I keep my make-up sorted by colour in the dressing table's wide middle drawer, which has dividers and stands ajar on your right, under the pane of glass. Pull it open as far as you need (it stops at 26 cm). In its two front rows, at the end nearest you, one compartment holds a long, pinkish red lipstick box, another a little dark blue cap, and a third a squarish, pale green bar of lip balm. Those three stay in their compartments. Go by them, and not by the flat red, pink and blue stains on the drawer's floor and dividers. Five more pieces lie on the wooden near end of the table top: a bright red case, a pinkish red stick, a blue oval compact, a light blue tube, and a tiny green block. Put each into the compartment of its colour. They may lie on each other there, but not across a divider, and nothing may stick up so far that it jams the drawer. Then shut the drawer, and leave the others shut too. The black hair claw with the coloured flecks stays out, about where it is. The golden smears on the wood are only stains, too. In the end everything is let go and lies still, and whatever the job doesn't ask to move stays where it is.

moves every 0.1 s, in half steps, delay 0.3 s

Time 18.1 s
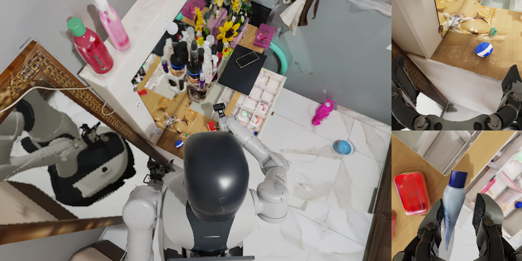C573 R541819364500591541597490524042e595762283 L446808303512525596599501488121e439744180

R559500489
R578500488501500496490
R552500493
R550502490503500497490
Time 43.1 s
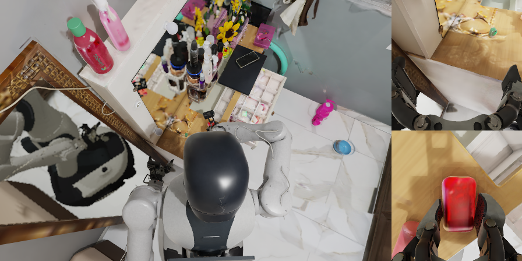C573 R522831359482587546594501534046e587721311 L446808303512525596599501488121e439744180

R506436486
R507428484
R506454492
R503482500
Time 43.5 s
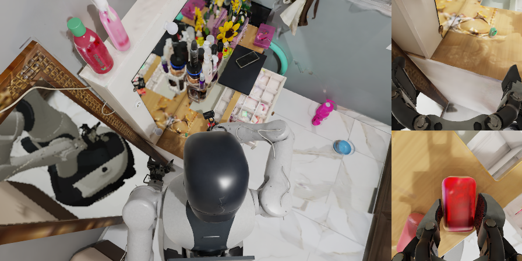C573 R522828358482587546594501534046e588719311 L446808303512525596599501488121e439744180

hold
hold
hold
hold
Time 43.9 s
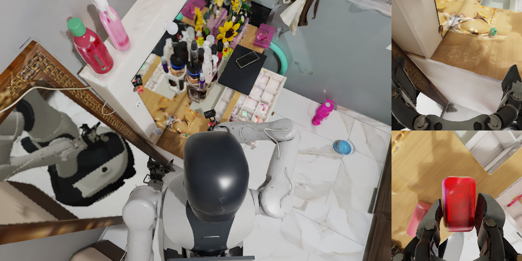C573 R523819356482587546594501534046e592713311 L446808303512525596599501488121e439744180

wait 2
R527498513501512499490
R555498527501524496490
R541500521501516499490
R542500517501516499490
R556498520501524496490
R561500522500524494490
R561500519501524496490
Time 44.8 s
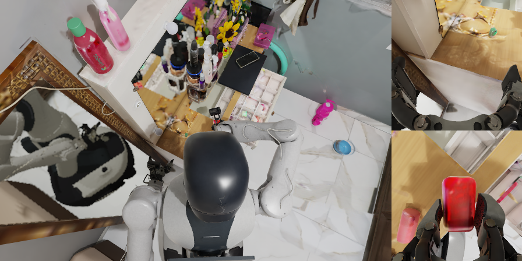C573 R531819359489587549597499523046e596713309 L446808303512525596599501488121e439744180

R569502513501528493490e516498493
R562504509500526494490e510492496
R562502506500524494490
R571502503501526493490
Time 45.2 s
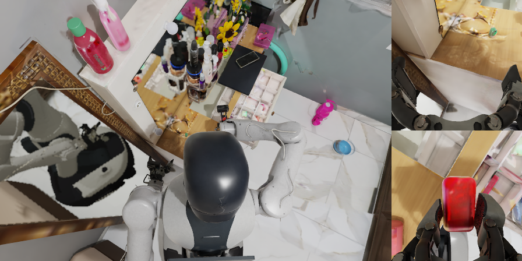C573 R544819362502587550600495505046e600714308 L446808303512525596599501488121e439744180

R562504500501524496490
R561508493499524496490
R569510488499528496490e510490496
R564508490500524494490
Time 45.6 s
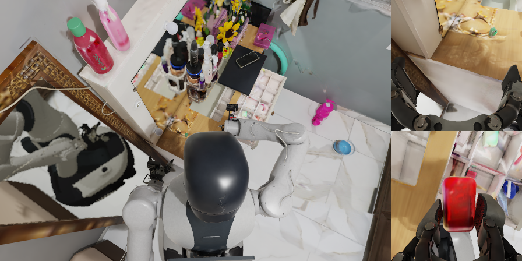C573 R557819363514586548599491487046e603714306 L446808303512525596599501488121e439744180

R552526493500526492490
R545548492499532493490
R525568492497528492490
R508576497497524494490e443550520
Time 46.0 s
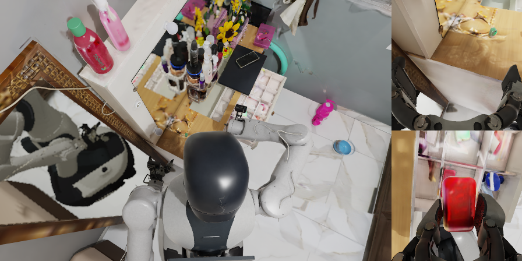C573 R568820361524586545595488472046e605714304 L446808303512525596599501488121e439744180

R494556500499516496490e448530518
R497552500
R496562501
R503560494499502499490
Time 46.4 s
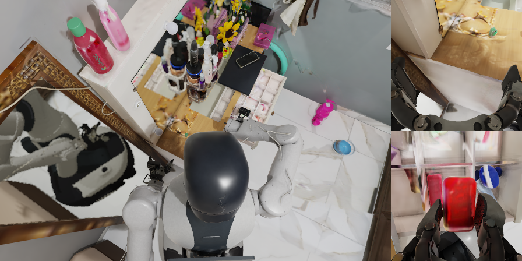C573 R575833359537586536585484451046e598723307 L446808303512525596599501488121e439744180

R503546494499504499490e463516508
R503536497500506500490e465508510
R503530500501504499490
R503518500500502500514
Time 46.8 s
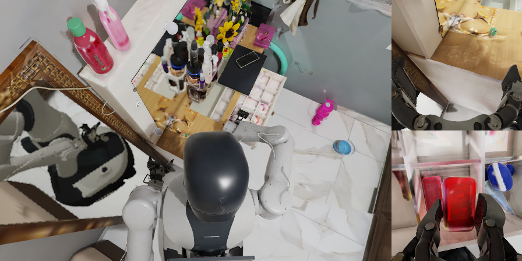C573 R575843360539585535584483449046e592729308 L446808303512525596599501488121e439744180

R500510497500500500507
R499502501501500499506
hold
hold
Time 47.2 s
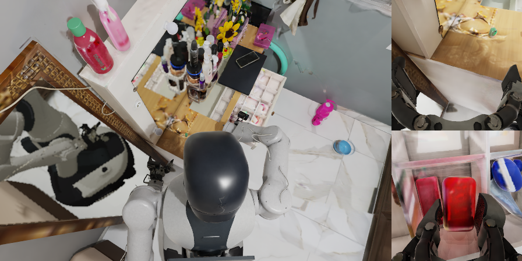C573 R575849359540586533582483445050e587731309 L446808303512525596599501488121e439744180

hold
R500480500
R500458500
R503426503e521430513
R501404504e524412513
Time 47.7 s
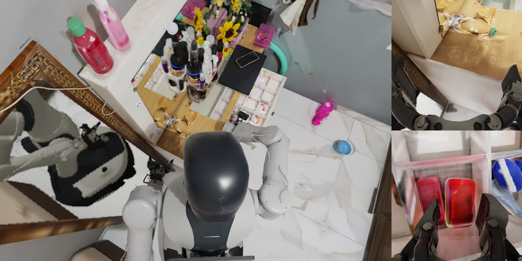C573 R575848359540585533582483445054e587730309 L446808303512525596599501488121e439744180

R503386511
R503382508
R501426507
R499472507e503472500
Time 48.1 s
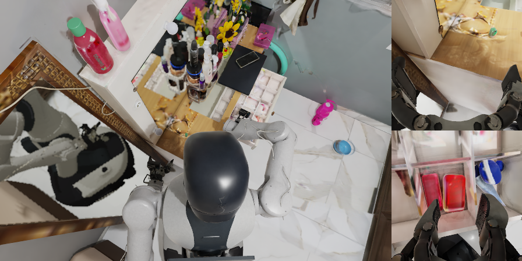C573 R575834358541585533582482445053e591719310 L446808303512525596599501488121e439744180

Re496490501
hold
hold
hold
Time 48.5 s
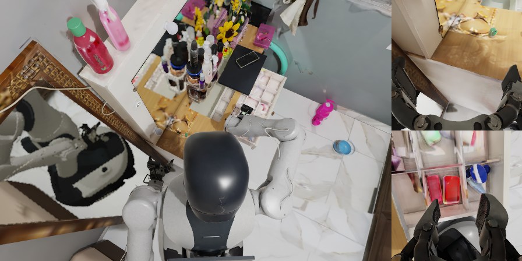C573 R576822359540585533582483445053e595709310 L446808303512525596599501488121e439744180

R470496490499494504500
R444494480499488507500
R436492478500488506500
R436494476500488506500e460474514
R431494476499486507500e450468515
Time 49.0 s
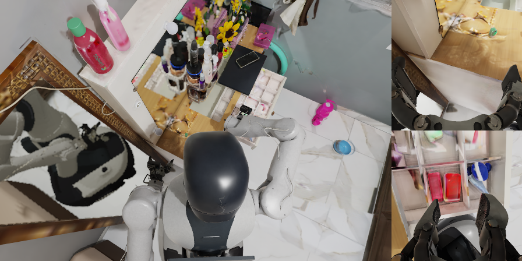C573 R574822358540586534583483446053e594709310 L446808303512525596599501488121e439744180

R431492476499484504500
R451494481499488504500
R448496481500490506500
R439496478500488506500e452476508
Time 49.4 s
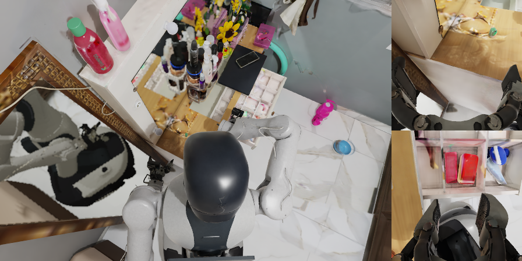C573 R559820353531588536588487455053e587704312 L446808303512525596599501488121e439744180

R425498473499486507500e441474508
R452496483500488503500
R451498481499488504500
R439498476497488506500
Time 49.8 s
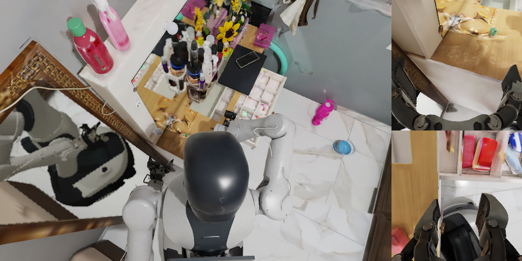C573 R549820349525589538591491461053e582703313 L446808303512525596599501488121e439744180

R425498470497486508500e452488503
R448500479499490504500e456484501
R451498481500488503500
R441500477499488504500
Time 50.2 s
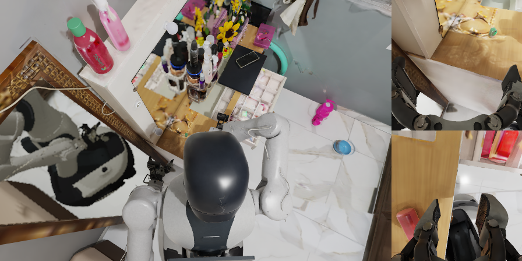C573 R538819345519590539595493469053e576701314 L446808303512525596599501488121e439744180

R431500473497488506500
R448500479497490506500
R458502483497492506500e467494498
R460502486499492504500e466492497
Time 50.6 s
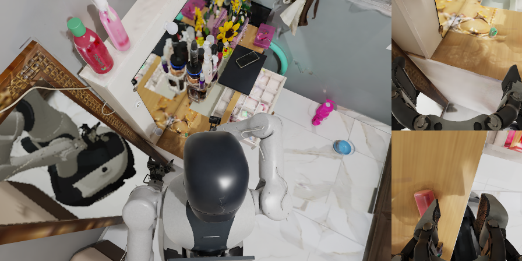C573 R525819339512591539597496478053e567700315 L446808303512525596599501488121e439744180

R465500490500492503500
R472500491
R475500491499496501500
R480500491
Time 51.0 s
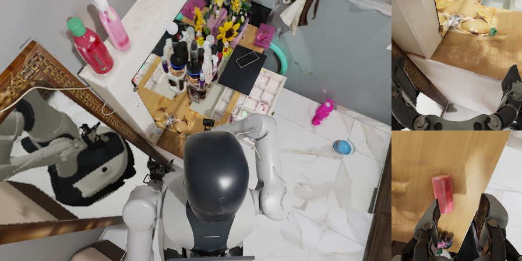C573 R516820336507592538599499484053e562699314 L446808303512525596599501488121e439744180

R483500494500496503500
R486502494e480490497
R486502494e479490496
R489500497500498500500
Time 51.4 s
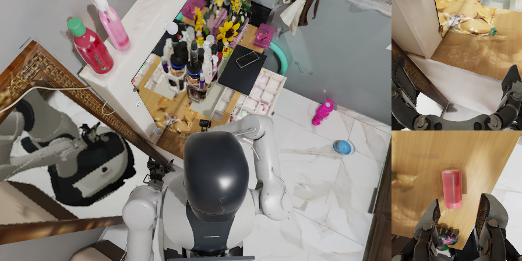C573 R512819334505593538599500487053e559700314 L446808303512525596599501488121e439744180

R490500499
R493500499
R496500499
hold
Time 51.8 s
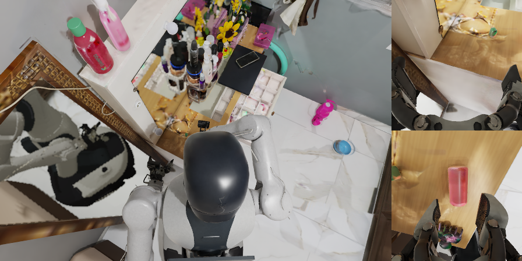C573 R509820333503593537599501488053e556699313 L446808303512525596599501488121e439744180

hold
R501522504500498500500
R504544510
R508554509
R506550509
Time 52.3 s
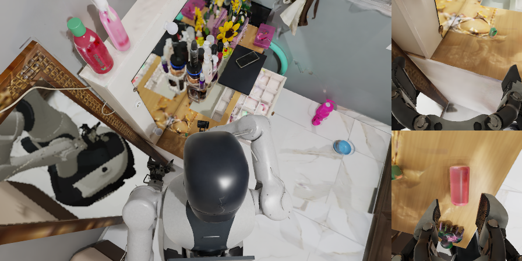C573 R508820333503593538599502488053e556700313 L446808303512525596599501488121e439744180

R503540506
R501530504
R501516501500500500460
R500506500500500500460e507512501
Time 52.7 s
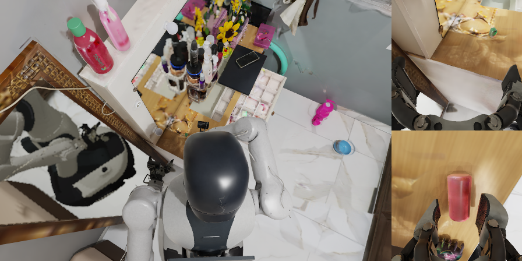C573 R509829335503593538599502489053e554706314 L446808303512525596599501488121e439744180

R500502500500500500460e507508501
R501502501500502500466
R501502501500500500466
R501502501500500500466
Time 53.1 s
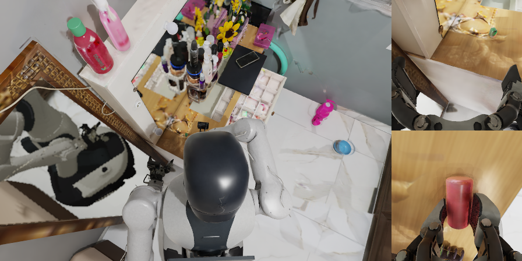C573 R509832336503593538599501489034e554709314 L446808303512525596599501488121e439744180

R501480496
R501458490
R499436490
R497428492
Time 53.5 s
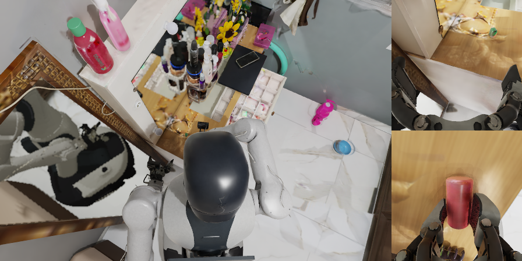C573 R509832335503593537599501489034e555708314 L446808303512525596599501488121e439744180

R497454497
R497482503
hold
hold
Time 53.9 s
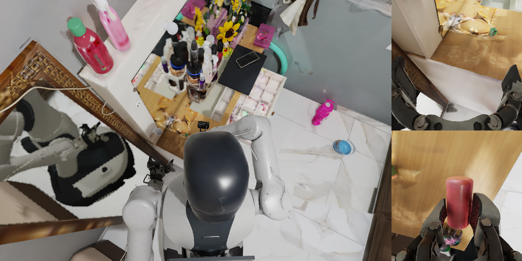C573 R509822333503593537599501489034e557701314 L446808303512525596599501488121e439744180

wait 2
R523498520500504503490
R545498540500508503490
R545498537501510501490
R542498537500510503490
R549500541501508504490
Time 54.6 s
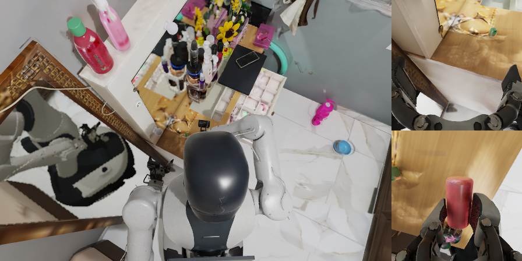C573 R510820334502593537599502489034e558699314 L446808303512525596599501488121e439744180

R562500554501512504490
R539500531500508503490
R539498534501508501490
R545498540500508503490
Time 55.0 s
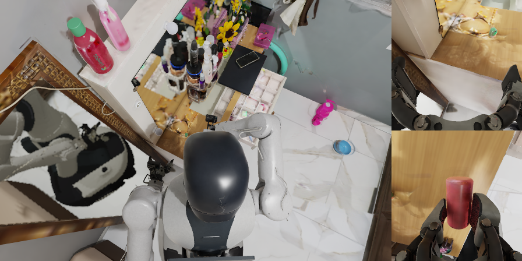C573 R520819343502593537598505482034e566697314 L446808303512525596599501488121e439744180

R562498554503512503490
R539498534501508501490e533504499
R542500528500508503490e537506497
R548502534500510506490
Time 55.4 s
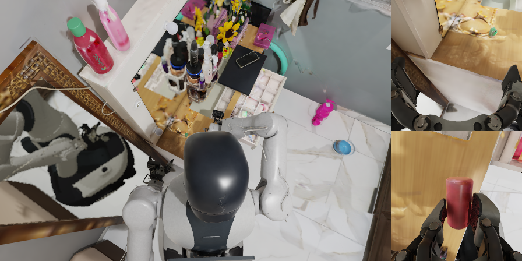C573 R529819350503593537597507476034e573697314 L446808303512525596599501488121e439744180

R566502544501512504490
R571500537503512503490
R575502530503512503490
R575504524501512504490e557508486
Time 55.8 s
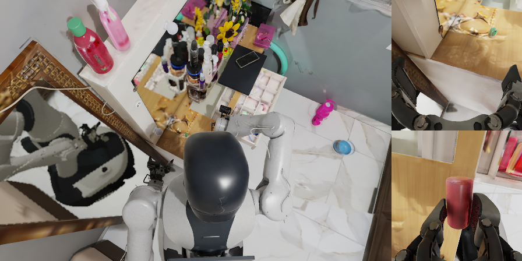C573 R538819357503593538595509470034e580697313 L446808303512525596599501488121e439744180

R578504516501512504490e562510483
R578508505501514504490
R578510499501512504490
R565530497501512504490
